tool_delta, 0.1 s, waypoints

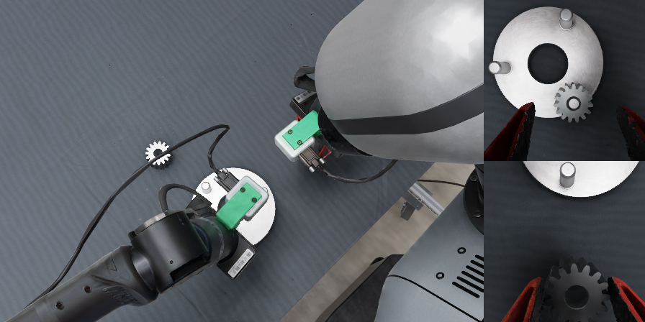R 105 733 265, -26 94 -21, -63 0 78, 42. L -20 720 125, 23 94 26, 74 0 -67, 62. Camera 805, 0 95 31, 100 0 0

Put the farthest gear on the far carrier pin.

R500499500500500501486 L500415526500499500501
